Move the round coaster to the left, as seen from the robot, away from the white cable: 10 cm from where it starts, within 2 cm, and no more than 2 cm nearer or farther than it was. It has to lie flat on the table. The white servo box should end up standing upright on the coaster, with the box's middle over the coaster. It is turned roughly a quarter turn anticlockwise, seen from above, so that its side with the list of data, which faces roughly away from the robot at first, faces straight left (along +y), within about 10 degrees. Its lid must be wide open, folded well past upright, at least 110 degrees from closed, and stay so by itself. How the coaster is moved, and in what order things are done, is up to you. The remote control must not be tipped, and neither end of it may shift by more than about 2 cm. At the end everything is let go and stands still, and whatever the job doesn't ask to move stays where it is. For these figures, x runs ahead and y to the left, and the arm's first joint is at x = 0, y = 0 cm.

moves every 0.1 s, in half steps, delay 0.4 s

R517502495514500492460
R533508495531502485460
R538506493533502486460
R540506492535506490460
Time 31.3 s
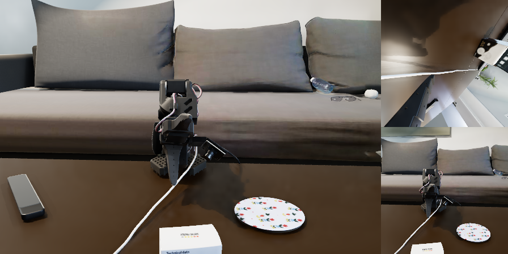C514 R496552363501582443523445420114

R540510492535508495460
R539512490534510499472
R536512492530512501487
R528512495525510503500
R522512495519508505500
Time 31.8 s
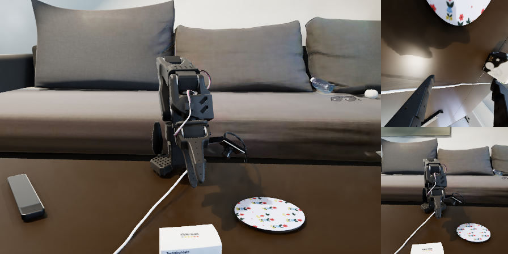C514 R505554362508594467514466407054

R511508500512504504500
R508506503512506504500
R510508503515508505500
R511508500513506505500
R512508502513506505500
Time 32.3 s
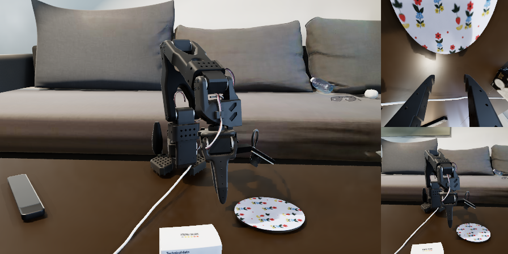C514 R513556359506599486505485401034

R512508502511506506500
R509508501511504506500
R503506503509502505500
R500502504
R498502505
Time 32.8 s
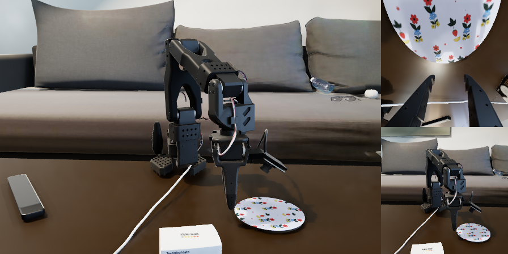C514 R516557358503600494499494400034

R498502505
R498502505
R497502503
hold
hold
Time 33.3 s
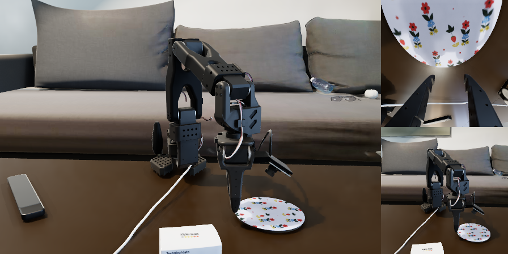C514 R517558358501600497498497400034

hold
hold
R500506504
R497510508
R497510508
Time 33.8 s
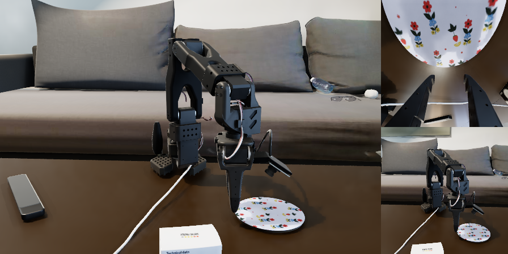C514 R517558358500600498497498400034

R497510508
R499508507
R499508507
R500510504
R500510500
R500508500
R502508499
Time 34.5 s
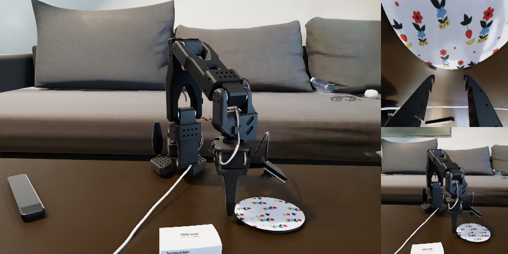C514 R516561360499600500497500400034

R500510500
R500508500
R499510503
R500500500
R500500500
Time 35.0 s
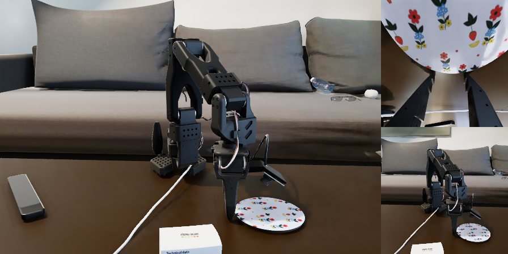C514 R516562360501600498497498400034

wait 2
R507502501
R513500501
R531502502
R548502500
R553502502
R552502500
R551502503
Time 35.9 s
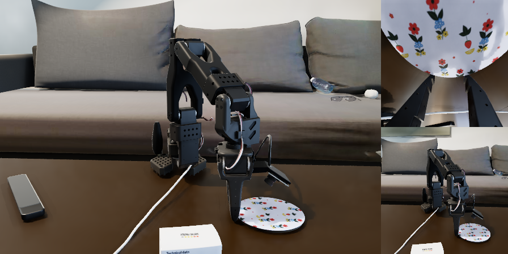C514 R519562360501600498497498400034

R551502503
R548502502
R541502500
R533502502
R527502502
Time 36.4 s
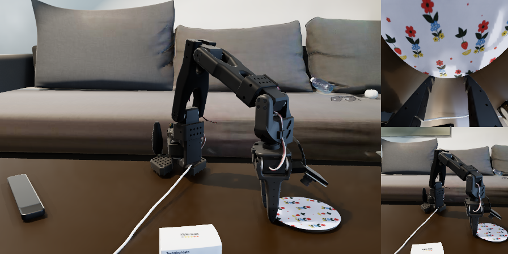C514 R532562360501600498497498400034

R520502502
R514502503
R501488502
R490476502
R494482500
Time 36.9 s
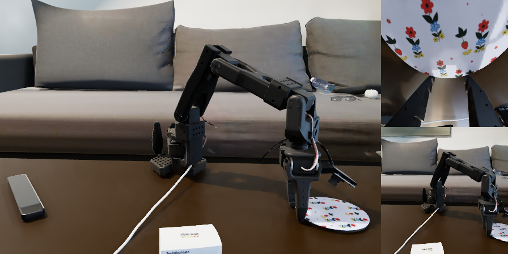C514 R541562359501600498497498400034

R498492501
hold
hold
hold
hold
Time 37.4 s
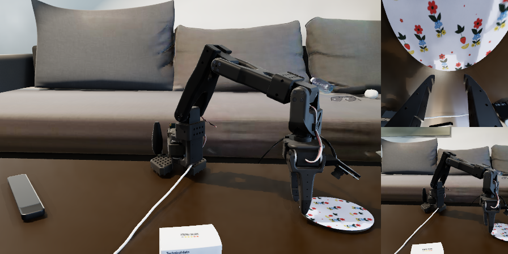C514 R542560360501600498497498400034

hold
hold
R482482482497498497521
R462464464495496493521
R450456456493498494514
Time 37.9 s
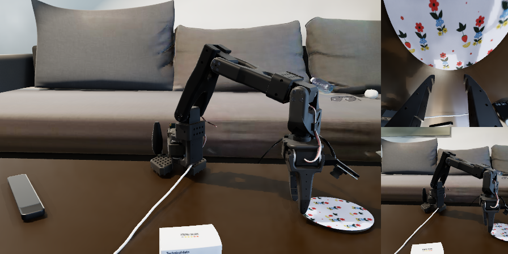C514 R542559360500600498497498400034

R450456458494496496500
R445454451492496497500
R441450446490494497500
R444460447488496498500
R450476451488498498500
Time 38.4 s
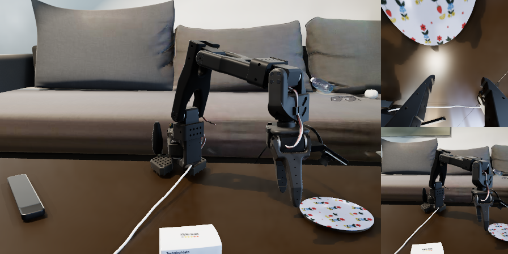C514 R533552353503600495502495400053

R451484455491498499500
R450494456492496501500
R452498457490496502500
R458502461492498501500
R473500472494500500500
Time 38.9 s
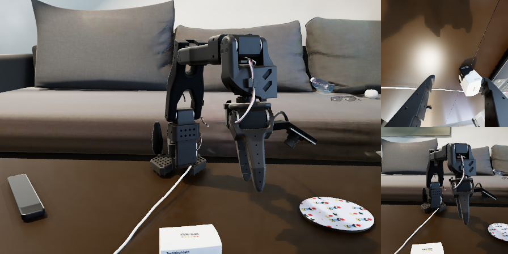C514 R519543340505599486507486401053

R478502479494500500500
R479502480494496502500
R479502480
R482500483496498502500
R486502486
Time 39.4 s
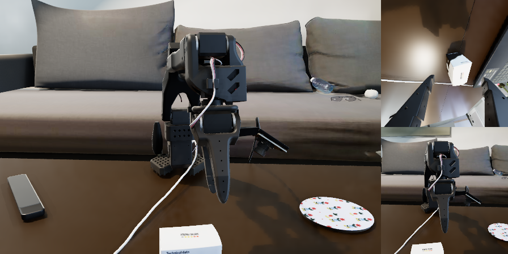C514 R509542331504598480511480403053

R487502488498500501500
R487502490496500502500
R487502490
R488502487498498501500
R492502490
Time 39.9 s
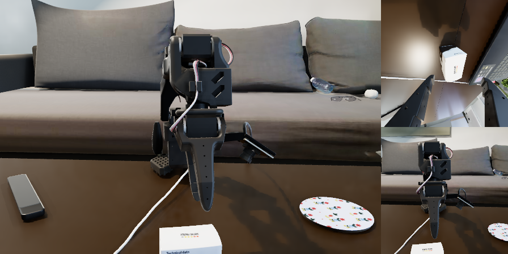C514 R504542327503597477513477404053

R497502497
hold
hold
hold
R498514494
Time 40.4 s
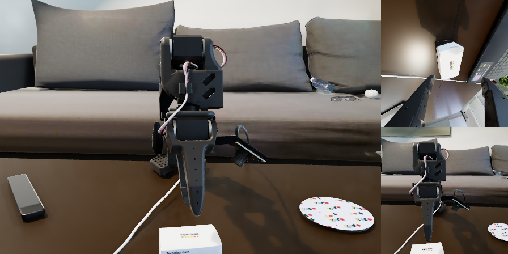C514 R502542325502597475515475404053

R498524490501498502500
R497522493
R498518494
R500516494500500500500
R500516496
R501512497
R499510498500500500500
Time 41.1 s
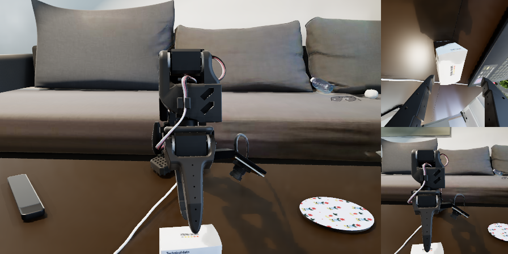C514 R502546324502597476516476404053

R500512496
R499516498503500501500
R499512498
R499504498
hold
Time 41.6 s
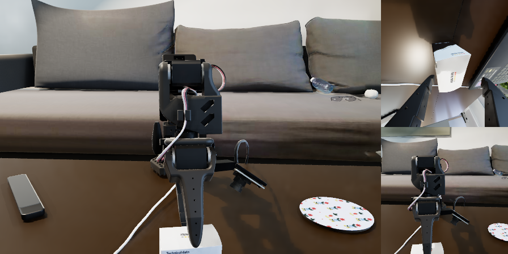C514 R502549323502597476516476404053

hold
hold
R499500498498500501477
R501500497498500501477
R501498497500500500484
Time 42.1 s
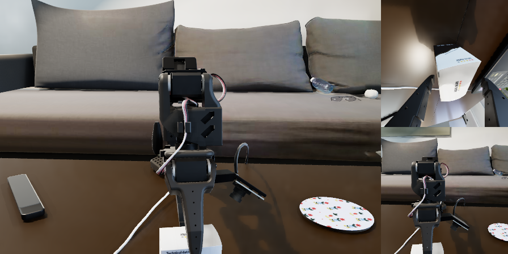C514 R502552323501598479516479404053

R499500498500500500493
R515480509499486503493
R530458520497470503493
R544462528495464504490
R554482536499464503490
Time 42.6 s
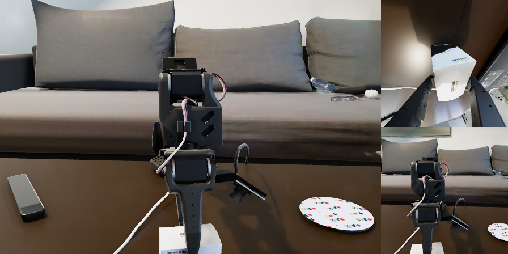C514 R502551322502597477516477404038

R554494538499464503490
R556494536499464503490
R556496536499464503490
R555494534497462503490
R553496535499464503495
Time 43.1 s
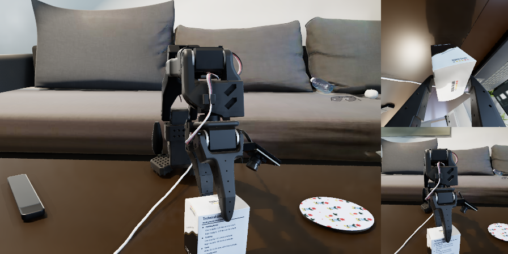C514 R510545329504597477541477412037

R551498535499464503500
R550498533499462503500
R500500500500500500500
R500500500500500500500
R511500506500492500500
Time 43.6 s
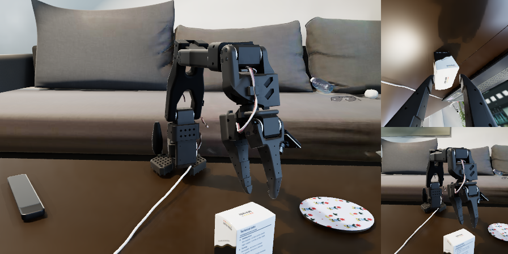C514 R524545339509597479568478430029

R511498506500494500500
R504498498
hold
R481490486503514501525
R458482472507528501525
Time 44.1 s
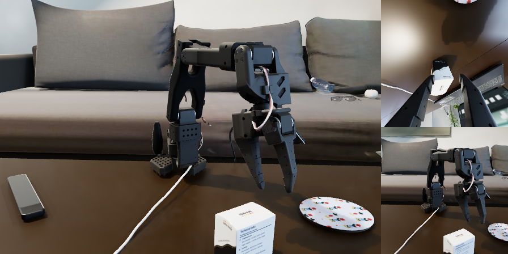C514 R528545342510598480575480438029

R451494464507534501517
R458506472507530501505
R470506480507522501500
R487516488507512501500
R498524494508504503500
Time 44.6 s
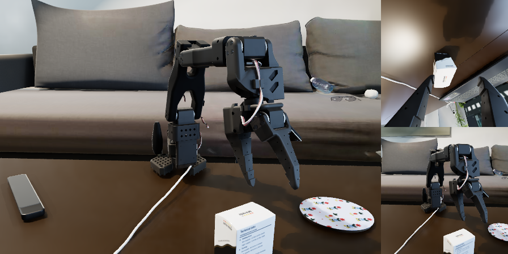C514 R523543338507598481568481429051

R500524496507504501500
R500516496
R498514496503502501500
R501516497
R500516496
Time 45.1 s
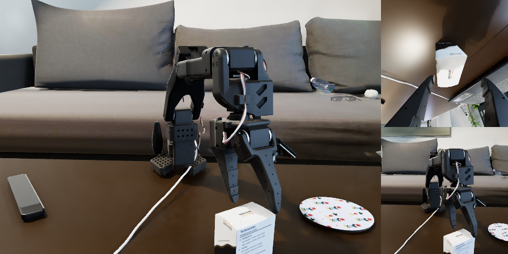C514 R518547334504599488559488420053

R500514496503502501500
R501516497
R501508497
hold
hold
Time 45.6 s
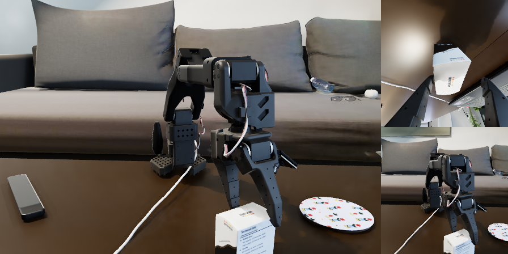C514 R518550333503599489558489420053

hold
R500500500500502500477
R500500500500500500477
R500500500500500500484
R500500500500500500493
R500498500500500500493
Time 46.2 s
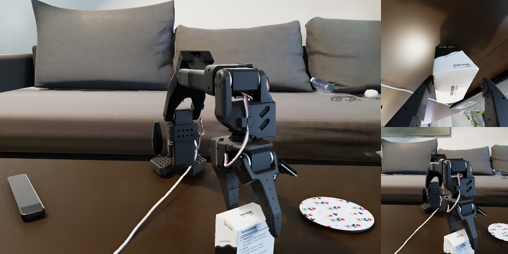C514 R518552333502600491558491419050

R500500500500500500493
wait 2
R515478509496488500490
R527456519493474499490
R542460528494466500504
R549482536498464501500
R552492542501462502500
R551494540501462502500
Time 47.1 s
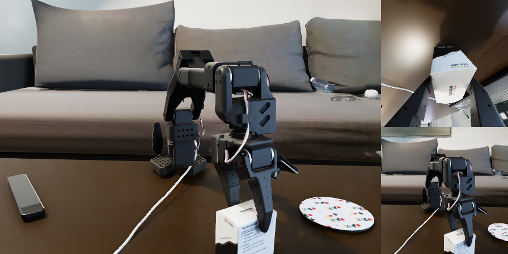C514 R519549334503599488561489421037

R551496540499462503500
R548496539499462503500
R548500539498462501500
R546502539498462501500
R548500539498462501500
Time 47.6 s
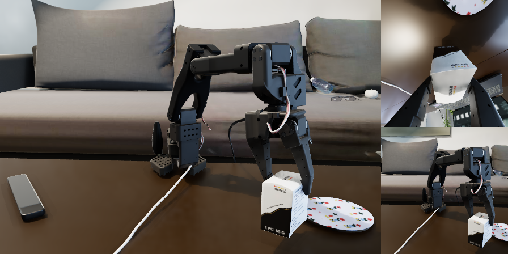C514 R532545343507599488583488445037

R545502536498466501500
R528502521498478501500
R522502517498482501500
R526506522498478501500
R524506522501480502500
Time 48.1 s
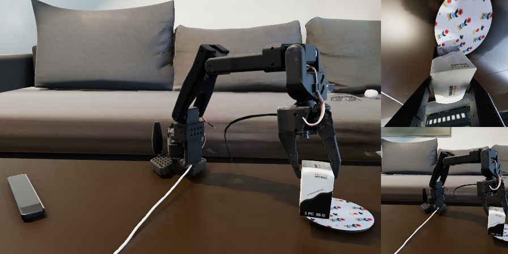C514 R545546353509599490596489475037

R519502516500484500500
R513502510500488500500
R507506508500492500500
R504510505501492502500
R505512507502492504500
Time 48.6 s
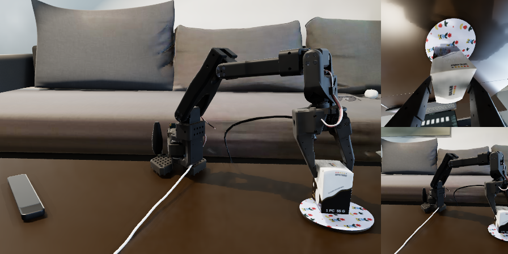C514 R551547358510599491599489491037

R507514506501492502500
R507514506501492502500
R504508505500494500500
R503504503
hold
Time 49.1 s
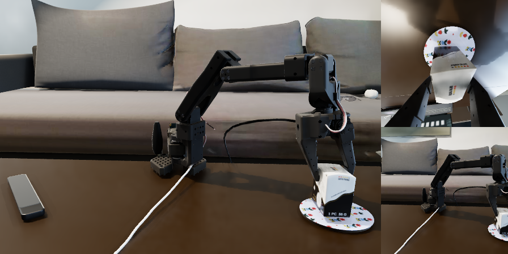C514 R552549359508599492600491496037

hold
hold
R501498502490500487540
R498496501482504473540
R492494501482508471533
R492492501483510470515
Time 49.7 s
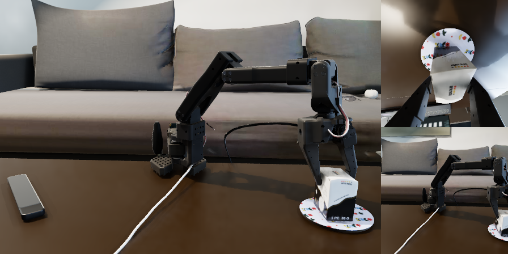C514 R553551359509599492600491498037

R494490502483508470506
R496490502483506470500
R498486501483506468500
R500484500483506468500
R503482501484506466500
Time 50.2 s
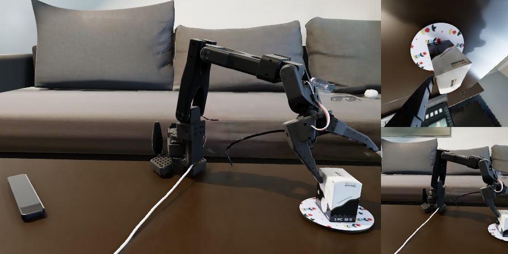C514 R554548360533591476594466499077

R503482501484506466500
R500480500485504467500
R501478502485504467500
R505476502486502465500
R505476502486502467500
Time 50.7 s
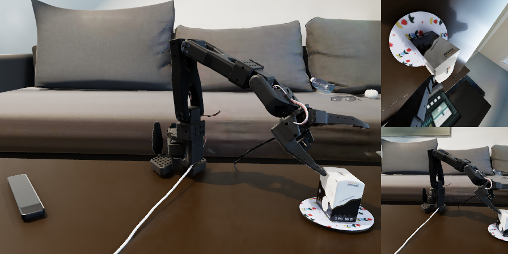C514 R554544359558571460579438503078

R503480503491502471500
R503482503494502479500
R501490502498500490500
hold
hold
